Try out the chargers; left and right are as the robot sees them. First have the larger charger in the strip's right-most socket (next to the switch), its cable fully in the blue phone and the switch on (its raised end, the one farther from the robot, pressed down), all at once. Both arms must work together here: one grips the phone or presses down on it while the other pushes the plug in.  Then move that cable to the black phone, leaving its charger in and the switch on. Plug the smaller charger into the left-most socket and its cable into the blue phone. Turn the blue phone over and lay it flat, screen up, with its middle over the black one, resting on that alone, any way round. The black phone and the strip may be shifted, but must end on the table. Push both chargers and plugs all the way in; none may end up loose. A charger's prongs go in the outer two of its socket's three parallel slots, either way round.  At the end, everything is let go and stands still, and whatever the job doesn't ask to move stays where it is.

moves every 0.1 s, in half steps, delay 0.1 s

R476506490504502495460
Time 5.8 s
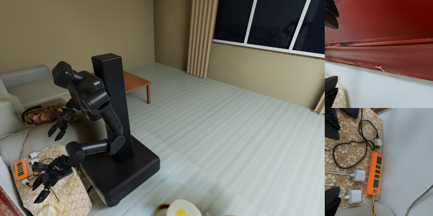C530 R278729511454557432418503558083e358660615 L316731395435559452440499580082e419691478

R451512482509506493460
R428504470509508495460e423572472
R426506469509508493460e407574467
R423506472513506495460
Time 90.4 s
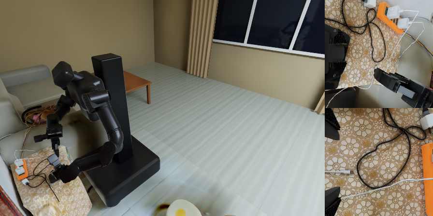C530 R288755496479596484441500581083e293681587 L313746457436554554562494579000e430673436

R496512514 L486514512497502503500
R495512511 L488512508497502503500
R496510509 L492512509
R496510509 L491510507497500501500
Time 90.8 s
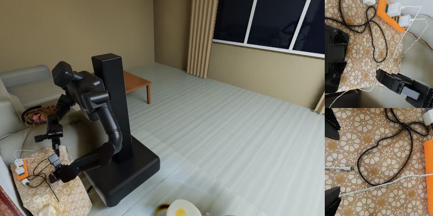C530 R287757498479596484441500581083e293681589 L311750459436555554563497578000e428675438

R497510507 L491510507497502501500
R496510509501502498500 L490510509497502503500
R497508507 L493506506
R500504504 L498502506
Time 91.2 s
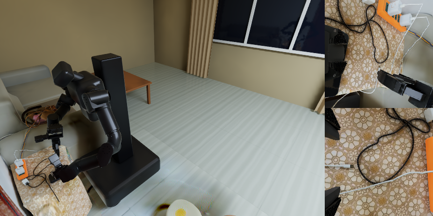C530 R286759499479596484441500581083e293680590 L310752460436556553563500577000e426676438

Re490496498
Re490496498
hold
hold
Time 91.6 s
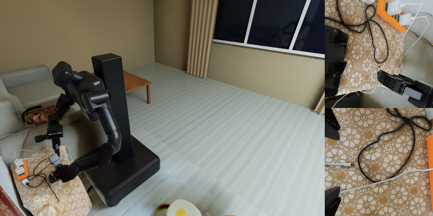C530 R286759499479597485442500581083e292679590 L309752460436556553563500577000e426676438

hold
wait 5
R498500499500500500460
R497500501500500500460
R499502502502500501460
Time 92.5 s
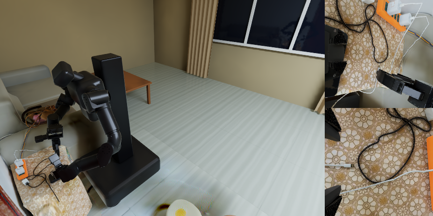C530 R287759499479597484442501581072e292679590 L309752461436555553563500577000e426676439

R499502502502500501460
R500500500500500500466
R500500500500500500476
R500500500500500500487
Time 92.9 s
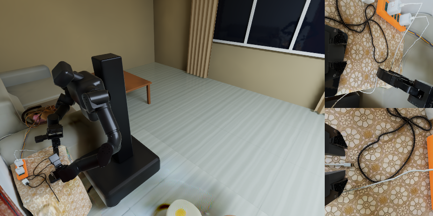C530 R286759499479597485442500581023e292679590 L309752461436555553563500577000e426676439

R500500500500500500495
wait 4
R500504500
R500506500
R499510502500502500500
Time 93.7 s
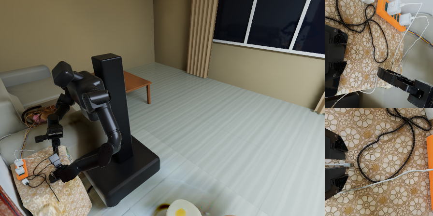C530 R286759499479597485442500581014e292679590 L309752461436555553563500577000e426676439

R501512503500504500500
R503514503
R503516503501504498500
R501512503
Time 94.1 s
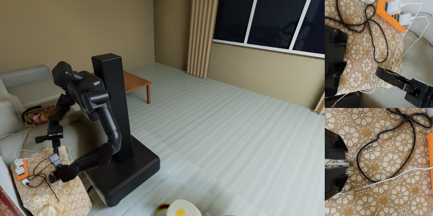C530 R286761499479597485443500582014e292680590 L309752461436555553563500577000e426676439

R501510503
R502506501
R504504502
hold
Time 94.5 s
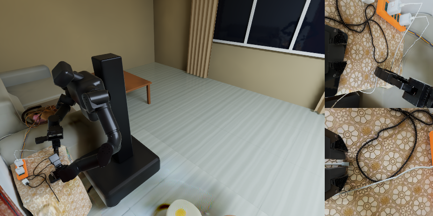C530 R286763499479597486444500583014e293680589 L309752461436555553563500577000e426676439

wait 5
R499500502500502500500
R498500504500504500500
R497500503
hold
hold
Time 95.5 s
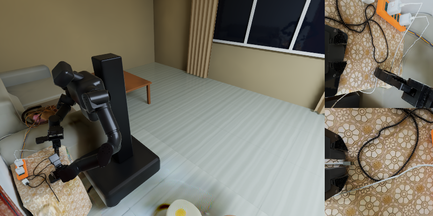C530 R286763500479597486445500584014e293680590 L309752461436555553563500577000e426676439

hold
R498498499500502500486
R498500499500500500486
R500500500500500500492
R500500500500500500494
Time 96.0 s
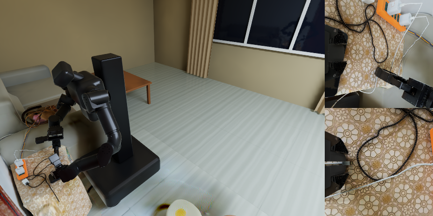C530 R286763500479597486446500584007e293680590 L309752461436555553563500577000e426676439

R500500500500500500494
R500500500500500500494
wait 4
R520482493 L500512500499498497500
R539464484 L500526500
R562466472498496499494 L499524502
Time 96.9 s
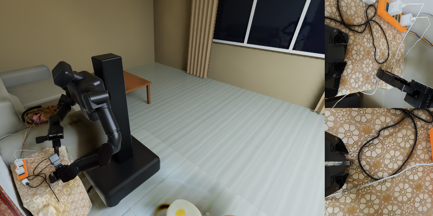C530 R288761500478597487446499584007e294681589 L309753461436556552563500578000e425676439

R566476472 L500518500
R570480473498496499494 L499512497
R545486482 L499506497
R545496482501496498494 L499504497
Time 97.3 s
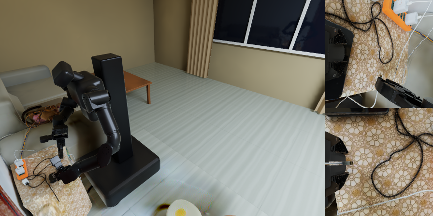C530 R300756494478597485444500583007e300685585 L310757461436556552563499578000e424678440

R555502478 L501506498
R572502470498494499494 L503510499
R544502484 L504508500
R545502486 L509512499
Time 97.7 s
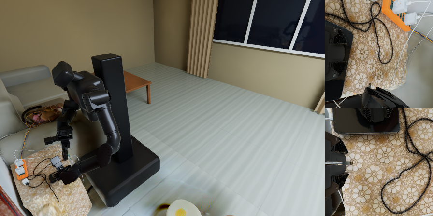C530 R311755490479597485442500581007e305688581 L309757461435555552563500578000e424678440

R554502480502498501494 L511516500
R577504472501494498494 L513518501
R544504484 L513518499
R539504486 L515522500
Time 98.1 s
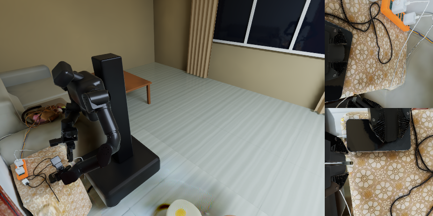C530 R321756485479597484440500580007e312690576 L309757461435555552563501578000e424678441

R542504483500498500494 L517524501
R555504484 L519526502
R535504489e545504486 L519528502498500495500
R530504491501498498494 L522528500499500493500
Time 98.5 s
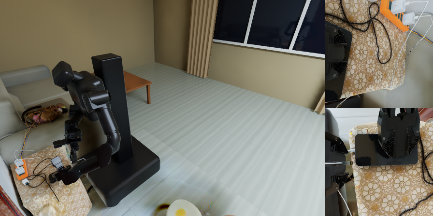C530 R329756482479596484439500579007e320692573 L309757461434554553563501578000e424678441

R519504495 L522528500499498493500
R508508491 L522530500499498493500
R505510489 L523530501499500491500
R501510487 L523532501499500491500
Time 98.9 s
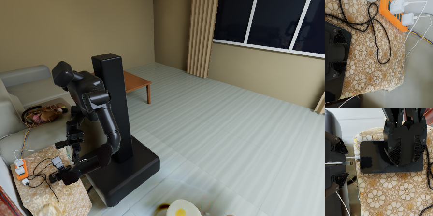C530 R333757480480597484438500579007e324692571 L309757461433553552563502578000e424679441

R501510487 L523532501499500491500
R501510487 L526532500498500490500
R501510487 L526534500498500490500
R499506491500498500494 L526534500498500490500
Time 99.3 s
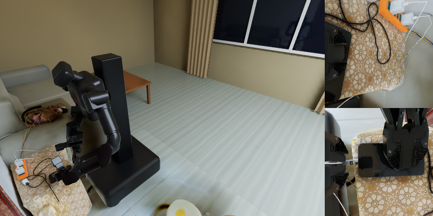C530 R333760478480597484438500579007e324693569 L309757461433553552563502578000e423679441

R500502496e483500493 L526534500499500491500
Re484500496 L526534500499500491500
R496502498 L526534500498500490500
L526534500498500490500
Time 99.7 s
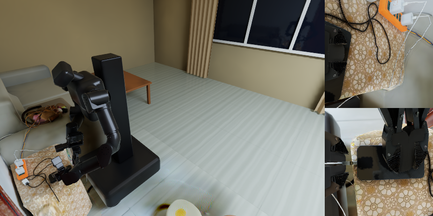C530 R334760477481597484437500578007e322693568 L309757461433552553563502578000e423679441

L526534500498500490500
L526534500498500490500
L526534500498500490500
L526534500498500490500
L526534500498500490500
L526534500498500490500
R498500499 L526534500498500490500
R496500498 L526534500498500490500
R495500496 L526534500498500490500
R493500495 L526534500498500490500
